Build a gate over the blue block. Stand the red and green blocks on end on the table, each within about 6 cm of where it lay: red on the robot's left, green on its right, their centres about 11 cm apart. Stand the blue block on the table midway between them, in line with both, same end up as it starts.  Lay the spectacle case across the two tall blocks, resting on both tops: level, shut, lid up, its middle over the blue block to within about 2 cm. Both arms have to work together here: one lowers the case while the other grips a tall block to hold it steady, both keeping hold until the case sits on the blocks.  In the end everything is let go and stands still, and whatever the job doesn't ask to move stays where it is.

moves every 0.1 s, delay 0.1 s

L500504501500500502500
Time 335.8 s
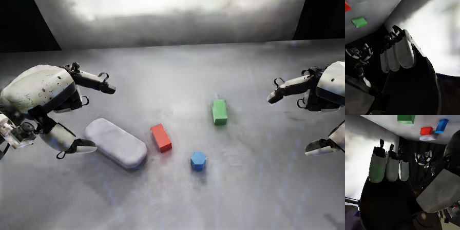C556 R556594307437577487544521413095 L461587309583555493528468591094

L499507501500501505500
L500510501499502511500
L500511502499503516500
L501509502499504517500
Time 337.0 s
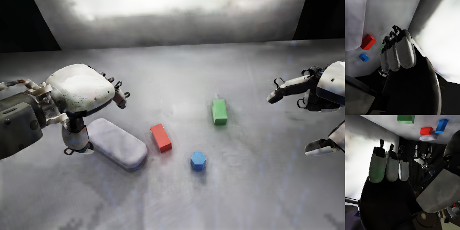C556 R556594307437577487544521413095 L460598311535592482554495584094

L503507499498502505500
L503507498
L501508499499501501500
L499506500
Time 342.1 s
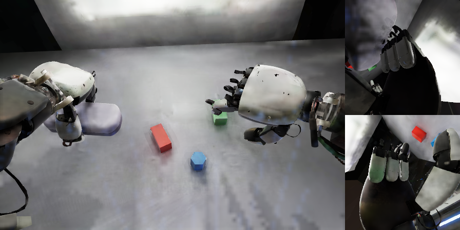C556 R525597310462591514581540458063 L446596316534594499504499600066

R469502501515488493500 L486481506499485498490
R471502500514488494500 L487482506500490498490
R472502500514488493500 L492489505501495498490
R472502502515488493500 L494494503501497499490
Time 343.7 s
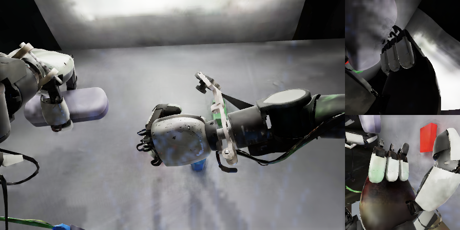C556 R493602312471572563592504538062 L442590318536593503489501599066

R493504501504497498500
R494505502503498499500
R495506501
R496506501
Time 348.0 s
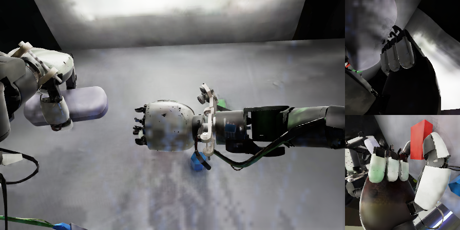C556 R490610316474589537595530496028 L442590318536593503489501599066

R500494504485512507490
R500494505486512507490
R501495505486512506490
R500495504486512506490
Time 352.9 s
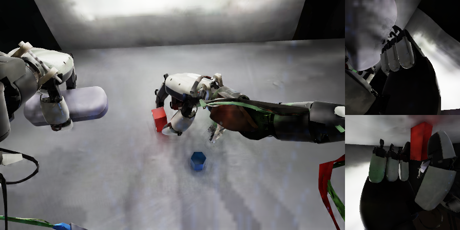C556 R491613324432571480531502405044 L442590318536593503489501599065

R500500500500500500505
R500500500500500499505
hold
R501494501
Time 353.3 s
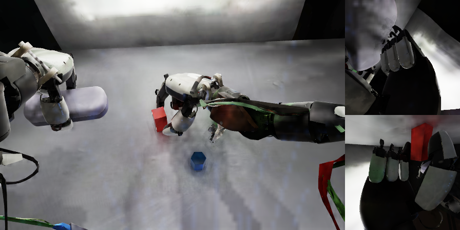C556 R491613324433571480531502405045 L442590318536593503489501599065

R503490501
R509477502
R515466504
R527456505501503500507
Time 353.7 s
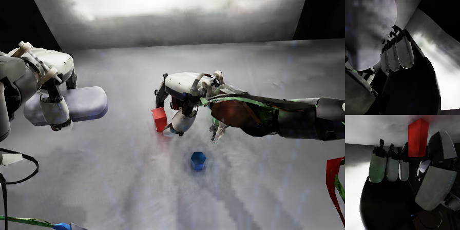C556 R492607323434572478532501405045 L442590318536593503489501599065

R535452503502504499507
R541455493502508498511
R544461486502512496510
R534477474500513495508
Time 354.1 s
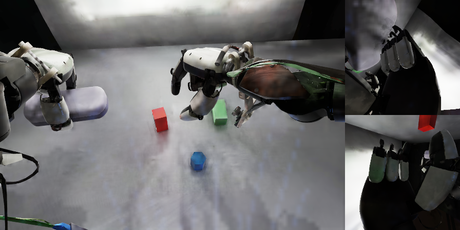C556 R506592321437576487524504403051 L442590318536593503489501599065

R523491466499512495506
R514498467499510496505
R504508465499508495500
R499515468499508494500
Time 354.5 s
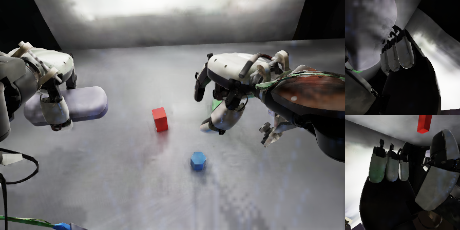C556 R513590312441581495511503401053 L442590318536593503489501599065

R496517470499507494500
R492511478499503497500
R491511484499502498500
R494512488499502498500
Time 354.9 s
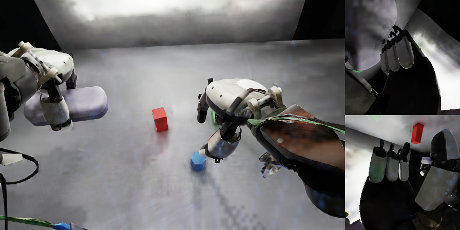C556 R512596303447585500503502400053 L442590318536593503489501599065

R495513488499502498500
R494512489
R494510490499501499500
R496507493
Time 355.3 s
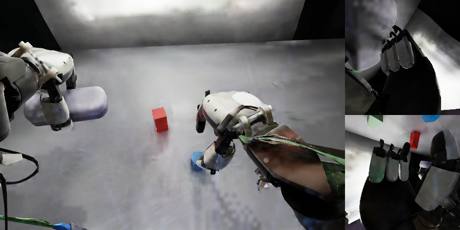C556 R511600299449586501500501400053 L442590318536593503489501599065

R497506496
R498507497
R499508497
R499507499
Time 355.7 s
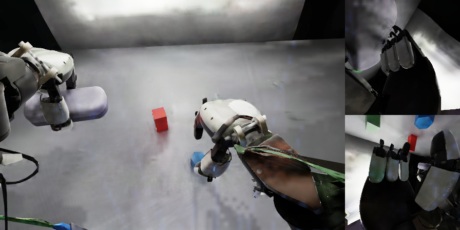C556 R510603298449586500500500400053 L442590318536593503489501599065

R499505499
R499502500
hold
hold
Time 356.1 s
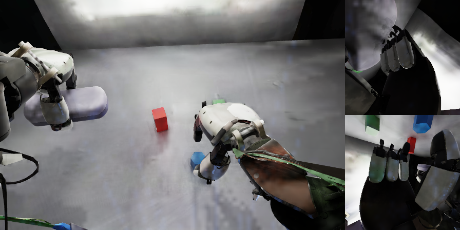C556 R510604297449586500500500400053 L442590318536593503489501599065

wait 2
R500507500500500494500
R500514500500500490500
R496511499499501494500
R495510498499500495500
R497510499500500494500
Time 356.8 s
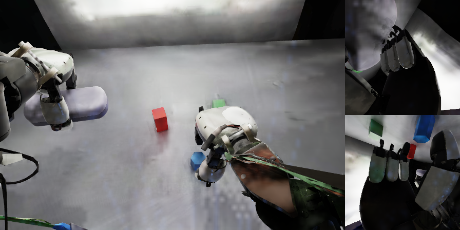C556 R511609297460592500500500400053 L442590318536593503489501599065

R497510500500501495500
R497509499500500496500
R497508499
R498507499
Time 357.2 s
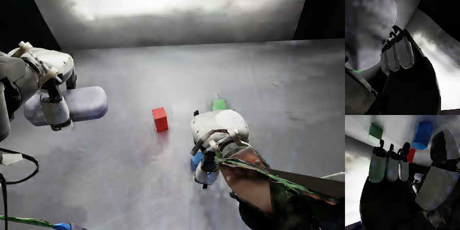C556 R510612298465594501499501400053 L442590318536593503489501599065

R500508499
R500508500
R500505500500500500460
R500502499500500500460
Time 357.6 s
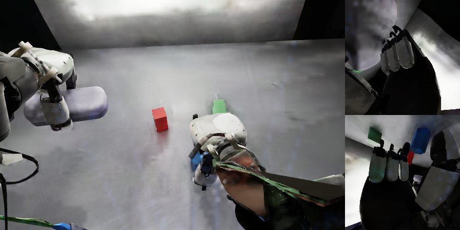C556 R510615298465594501499501400045 L442590318536593503489501599065

R500501499500500500460
R500500500500500500476
R500500500500500500476
R500500500500500500476
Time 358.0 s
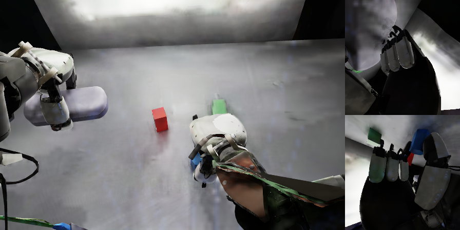C556 R510615298465594501499501400028 L442590318536593503489501599065

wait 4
R498493507
R496486515
R493485527
R491485536
R493489535
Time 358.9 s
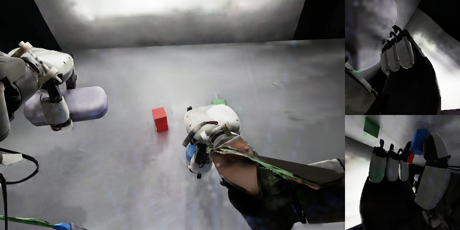C556 R508611305466594500500500400028 L442590318536593503489501599065

R492493532501502500490
R492496528
R490497524
R492497520
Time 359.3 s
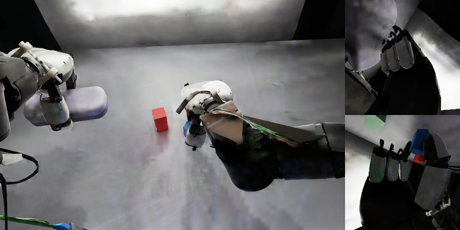C556 R506609316467594501498501400028 L442590318536593503489501599065

R495498513
R496501510
R496503508
R496503508
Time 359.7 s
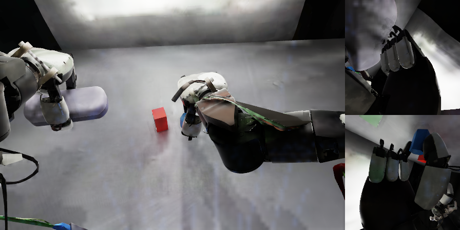C556 R505610321466594502498501400028 L442590318536593503489501599065

R496503507
R497503507
R497503507
R497502507
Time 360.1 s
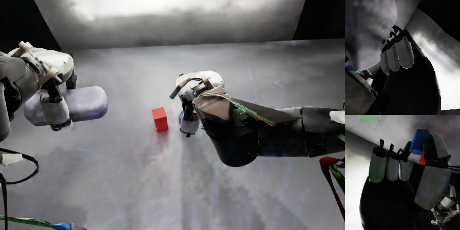C556 R504611323467594501498501400028 L442590318536593503489501599065

R497501504
R498500502
R498499500
hold
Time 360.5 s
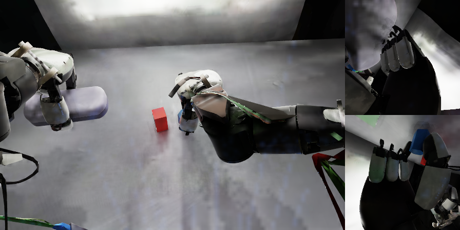C556 R504612324467594501498501400028 L442590318536593503489501599065

hold
R499501500
R499503500
R500506500
R500507501
R500508500
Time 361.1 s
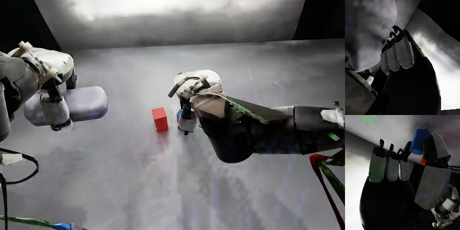C556 R503613325466594502498501400028 L442590318536593503489501599065

R500508500
R500508499
R500508499
R500508499
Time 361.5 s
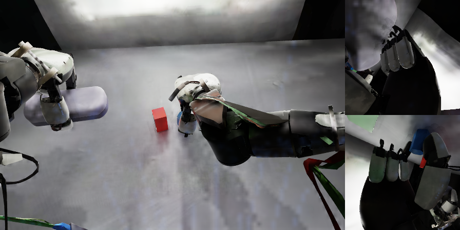C556 R503615325466594503498502400028 L442590318536593503489501599065

R500500500500500500490
R500500500
hold
hold
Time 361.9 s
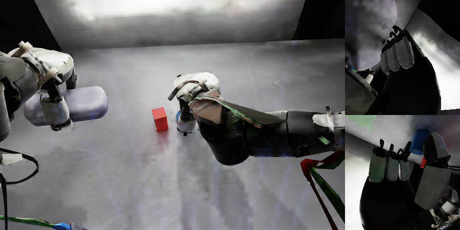C556 R503615326465594503498503400028 L442590318536593503489501599065

hold
R500501499500500500527
R500501499500500500527
R500501499500500500523
R500500500500500500513
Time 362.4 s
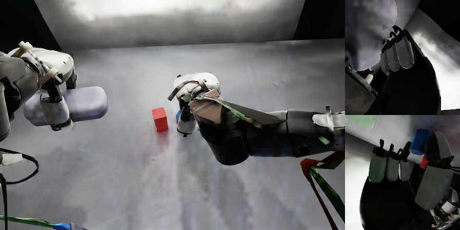C556 R503615326465594503498502400040 L442590318536593503489501599065

R500500500500500500509
R500500500500500500506
R500500500501500500505
R500500500501500500505
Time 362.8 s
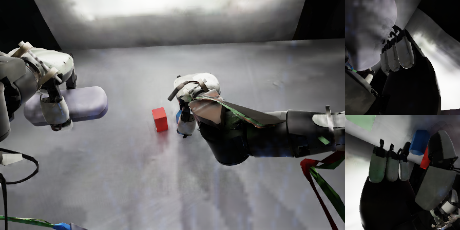C556 R503615326465594503498502400044 L442590318536593503489501599065

hold
R500495500
R501490500
R506477501
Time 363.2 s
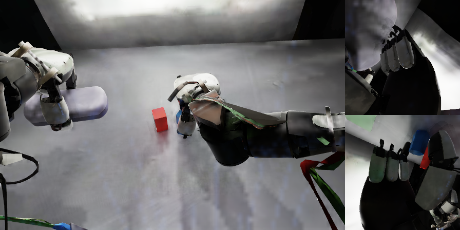C556 R502615325466594502498502400045 L442590318536593503489501599065

R510465503501499500500
R514467507505493496505
R515477507509488492505
R513486504510486491506
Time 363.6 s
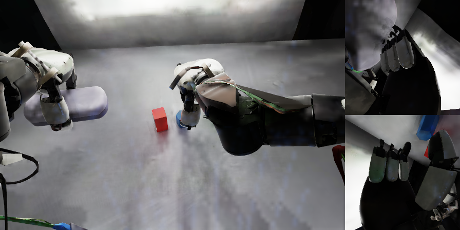C556 R506603327471596506508508401046 L442590318536593503489501599065

R511492502509486491505
R511495501509486490506
R511495502509486490506
R511496501509485490507
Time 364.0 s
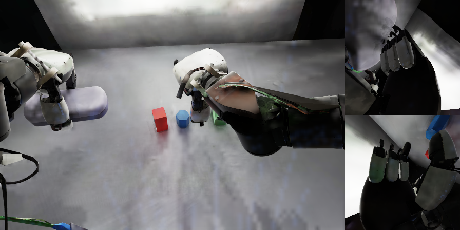C556 R509601327482597513529518406048 L442590318536593503489501599065

R511496502509485490506
R512497502509486490507
R512497502510486490506
R512498502510485490506
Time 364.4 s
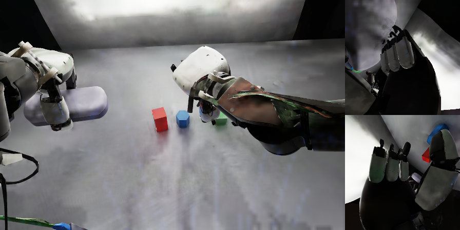C556 R512599328491597524551525417051 L442590318536593503489501599065

R513499502509485489506
R514499503509486489506
R513499503509486490505
R513499503510486489500
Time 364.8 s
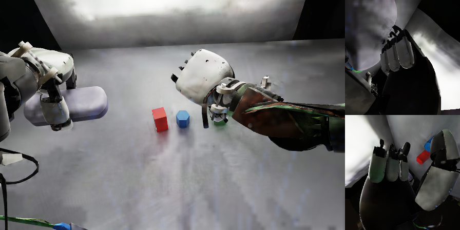C556 R514599328497594535570527434053 L442590318536593503489501599065

R514500504510486488500
R514500504510486489500
R514501505510486489500
R513501505511486489500
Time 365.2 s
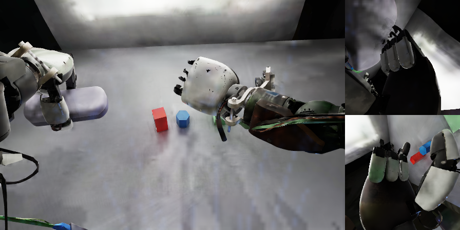C556 R517599328501589546585524453053 L442590318536593503489501599065

R513501505511486488500
R512501504511486488500
R512502505511486489500
R511502505510486489500
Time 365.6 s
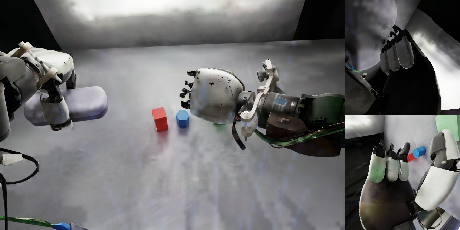C556 R520600329502581558595516474053 L442590318536593503489501599065

R511502505511485489500
R510503505511485490500
R510505504510487490500
R507503503507492493500
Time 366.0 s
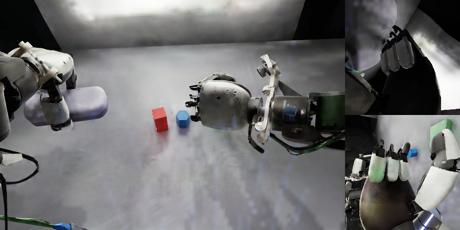C556 R523602330500572569600504495053 L442590318536593503489501599065

R505504502503496497500
R503505501501497499500
R504507501502498498500
R503506501
